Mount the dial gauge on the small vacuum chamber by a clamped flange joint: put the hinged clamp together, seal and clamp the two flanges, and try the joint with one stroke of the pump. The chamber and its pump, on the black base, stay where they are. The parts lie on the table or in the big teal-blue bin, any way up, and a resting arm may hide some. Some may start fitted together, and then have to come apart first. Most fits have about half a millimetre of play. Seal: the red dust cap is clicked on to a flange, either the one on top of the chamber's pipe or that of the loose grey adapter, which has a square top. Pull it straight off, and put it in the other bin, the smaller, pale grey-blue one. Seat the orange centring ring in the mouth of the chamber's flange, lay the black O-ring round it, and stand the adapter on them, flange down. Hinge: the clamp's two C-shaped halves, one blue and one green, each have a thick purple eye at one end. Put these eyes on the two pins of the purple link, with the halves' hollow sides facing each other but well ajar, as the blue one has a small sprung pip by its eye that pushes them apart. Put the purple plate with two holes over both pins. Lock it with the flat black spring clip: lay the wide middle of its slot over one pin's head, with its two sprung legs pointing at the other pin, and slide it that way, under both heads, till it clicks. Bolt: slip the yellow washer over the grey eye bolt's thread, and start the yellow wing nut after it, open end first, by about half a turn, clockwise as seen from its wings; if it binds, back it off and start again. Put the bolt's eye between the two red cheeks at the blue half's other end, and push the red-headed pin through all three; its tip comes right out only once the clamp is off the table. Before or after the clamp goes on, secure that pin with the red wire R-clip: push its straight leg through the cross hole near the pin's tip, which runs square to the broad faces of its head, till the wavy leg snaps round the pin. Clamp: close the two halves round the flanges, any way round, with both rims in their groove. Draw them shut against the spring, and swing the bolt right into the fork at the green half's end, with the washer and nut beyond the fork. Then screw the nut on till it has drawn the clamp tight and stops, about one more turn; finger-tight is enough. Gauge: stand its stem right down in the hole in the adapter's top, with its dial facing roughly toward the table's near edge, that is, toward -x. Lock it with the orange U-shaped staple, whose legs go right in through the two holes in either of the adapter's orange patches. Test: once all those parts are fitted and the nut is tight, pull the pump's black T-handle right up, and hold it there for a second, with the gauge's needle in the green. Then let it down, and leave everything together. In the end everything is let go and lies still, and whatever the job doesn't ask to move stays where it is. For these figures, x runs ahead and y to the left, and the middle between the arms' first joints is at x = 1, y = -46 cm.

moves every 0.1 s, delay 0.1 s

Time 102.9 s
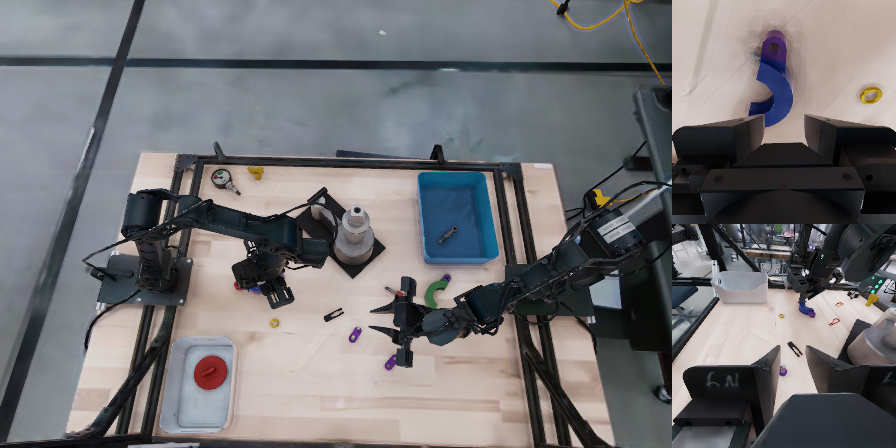C565 R518727300412546514512492599027 L455744325469594486543501410032

R494496504499507504500
R495496504498506504500
R495496504498505504500
R495496503499505503500
R496496503499505503500
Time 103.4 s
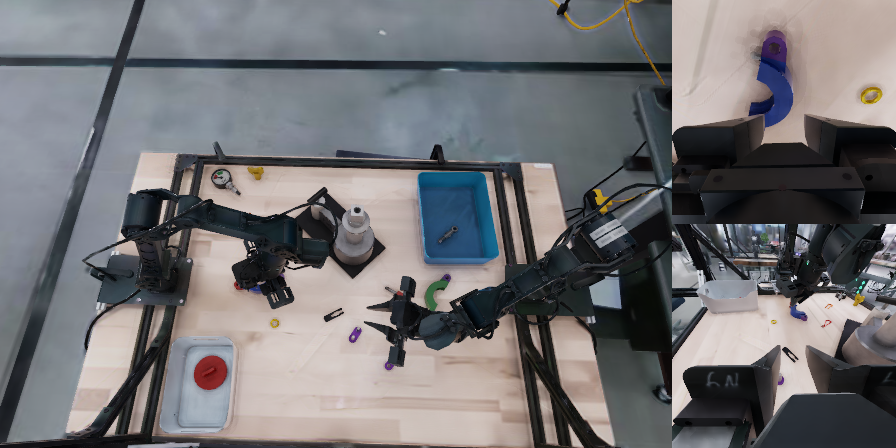C565 R516726303412542523522494597027 L455744325469594486543501410032

R496497502499504503500
R496497502499504503500
R496497503499504503500
R495497503499504503500
R495496503498504503500
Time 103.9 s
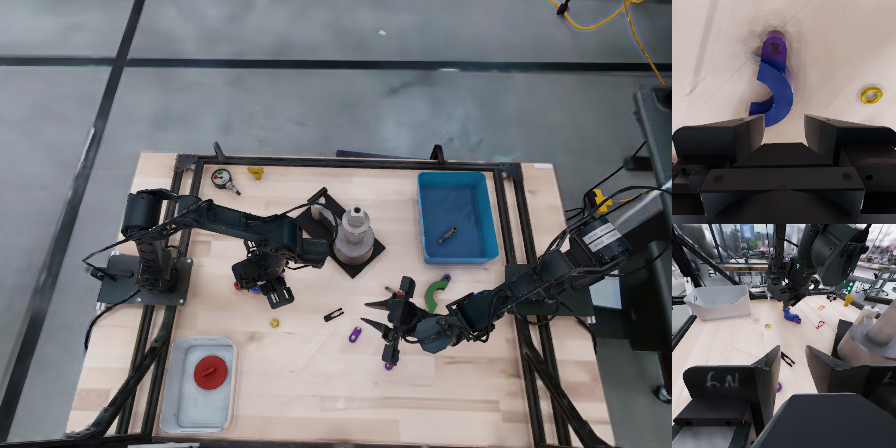C565 R514726304412539529529495595027 L455744325469594486543501410032

R495496503498504503500
R496497503499504502500
R496497502499504502500
R497497501499502502500
R499498500
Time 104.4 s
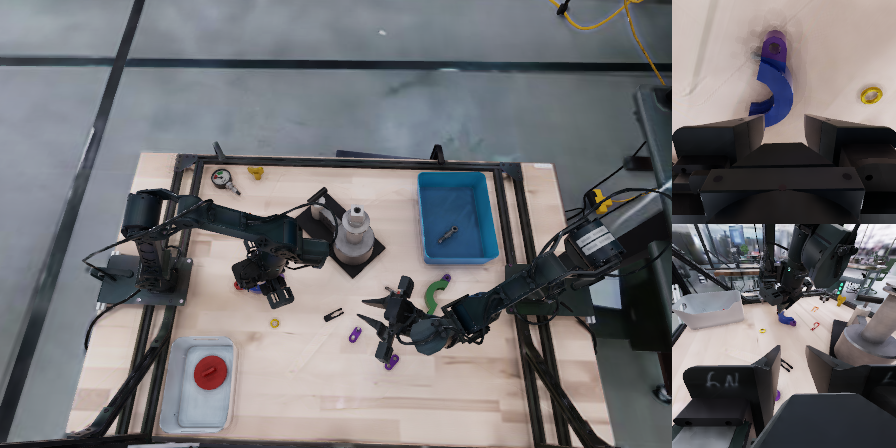C565 R513726306413537534536497593027 L455744325469594486543501410032

R499498499
R499498499
R499497499
R499497500
R499497499
R499497499
R499497499
R499497500
R499497499
R499497499
R499497499
R499497499 L500503499
R499497499 L500506500
R499497499 L500507500
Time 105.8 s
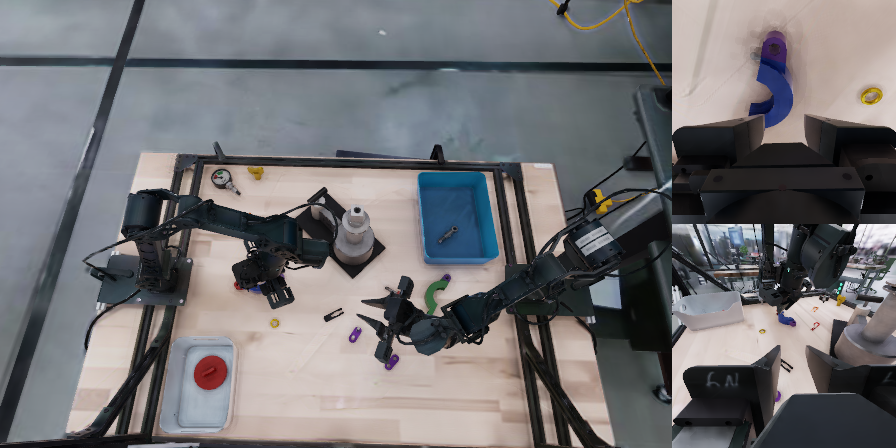C565 R513726306413536534536497593027 L456745325469594486543501410032

R499497499 L500507500
R499497499 L499506500
R500497499 L499505500
R500497499 L499505500
R499497500 L499506500500501500500
